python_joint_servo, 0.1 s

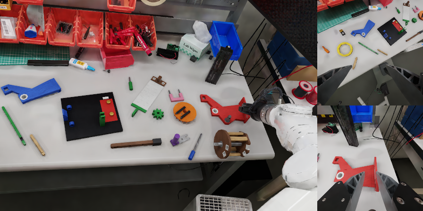R joints 43 -47 -97 -65 134 9 25, 613 -513 72, 71 4 -71, 6 -100 0, 27. L joints 90 66 -67 -91 -105 41 -63, 382 382 251, 25 -22 -94, -35 -93 12, 82. Camera -15 -8 858, 60 -15 -79, 0 -98 18
right.servo_j([0.743, -0.818, -1.694, -1.129, 2.344, 0.164, 0.429])
right.gripper.move(0.027)
left.servo_j([1.577, 1.145, -1.161, -1.590, -1.833, 0.712, -1.091])
left.gripper.move(0.082)

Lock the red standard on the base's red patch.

right.servo_j([0.720, -0.805, -1.693, -1.110, 2.346, 0.155, 0.435])
right.gripper.move(0.026)
